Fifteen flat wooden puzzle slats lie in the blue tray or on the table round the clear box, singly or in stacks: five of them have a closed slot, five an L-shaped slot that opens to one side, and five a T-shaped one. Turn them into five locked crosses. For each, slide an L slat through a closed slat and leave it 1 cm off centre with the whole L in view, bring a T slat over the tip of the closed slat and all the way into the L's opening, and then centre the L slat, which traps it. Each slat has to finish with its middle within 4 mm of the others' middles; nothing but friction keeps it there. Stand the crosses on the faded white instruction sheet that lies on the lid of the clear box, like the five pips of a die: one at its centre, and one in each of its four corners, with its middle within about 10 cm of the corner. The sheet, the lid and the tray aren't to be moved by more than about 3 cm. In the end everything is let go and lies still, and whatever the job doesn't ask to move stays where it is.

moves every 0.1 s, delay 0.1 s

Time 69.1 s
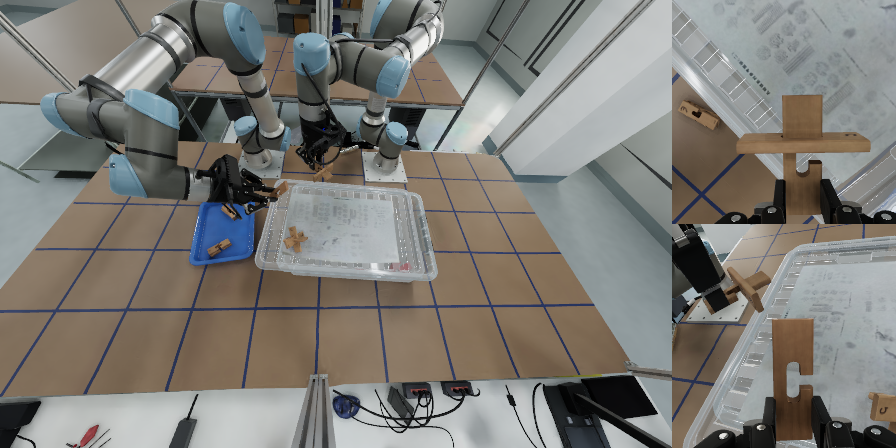C560 R465615344570560539534520408029 L492615376499600501431500427028

R578507529479480474490
R561510524486487482490
R539507517491492489490
R524504511495496494490
R513501506497498497490
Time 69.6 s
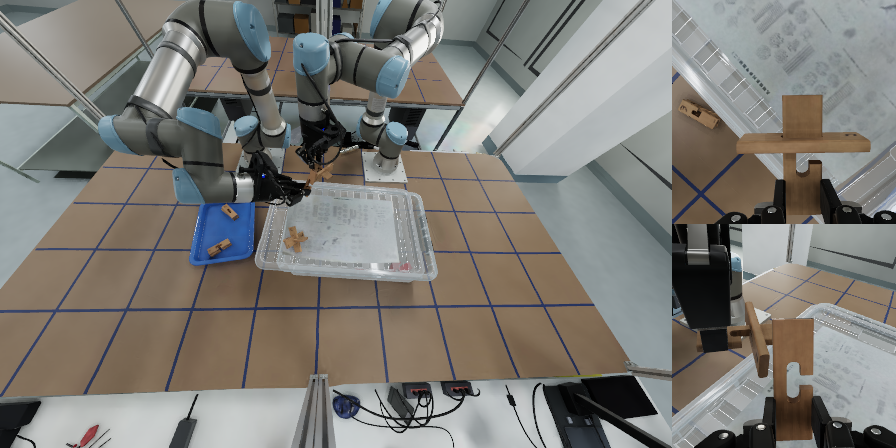C560 R488616352576549543554490416029 L491615376499600501432500427028

R507500503
R503499502
R502499501
R501499501
hold
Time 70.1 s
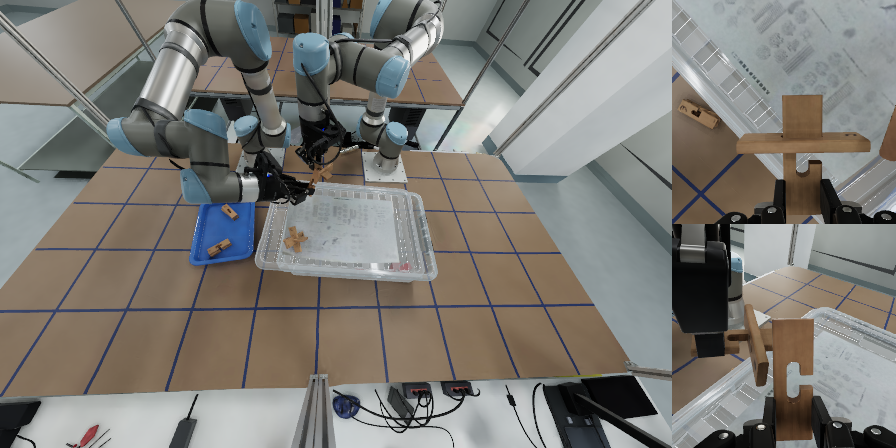C560 R490617353576549543555487417029 L491615376499600501432500427028

R501498501
R501498501
R501498500
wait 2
R500499502
R498499505
R495498510501500501490
R493498514
R492499515
R492499514
R494499513
R496499512
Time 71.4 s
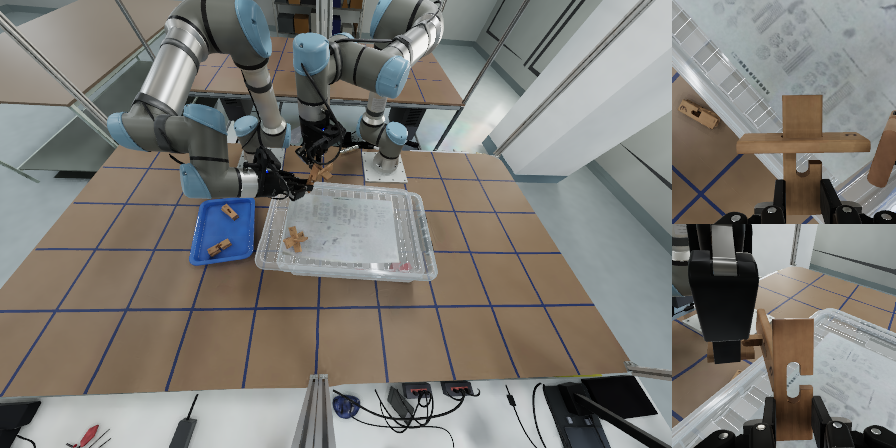C560 R488616357576549543555488417029 L491615376499600501432500427028

R499500509
R502500508
R503500504
R504500502
R504500500
